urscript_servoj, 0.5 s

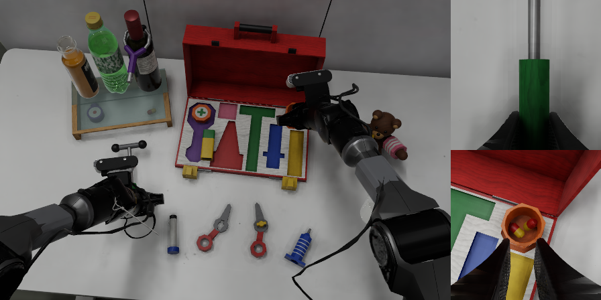R joints 18 121 -89 -6 29 4, 512 -139 101, 55 18 -82, 30 -95 0, 18. L joints -30 96 -41 27 28 -64, 280 204 44, 25 6 -97, 23 -97 0, 20. Camera 4 -22 954, 42 4 -91, 10 -99 0
servoj([0.3158, 2.1154, -1.5487, -0.1045, 0.5055, 0.0782]) # right
rq_move(209) # right
servoj([-0.5252, 1.6788, -0.7190, 0.4669, 0.4962, -1.1131]) # left
rq_move(204) # left

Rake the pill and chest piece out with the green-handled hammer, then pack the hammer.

rq_move(210) # right
servoj([-0.4413, 1.8054, -0.7927, 0.4747, 0.4255, -1.0635]) # left
rq_move(255) # left
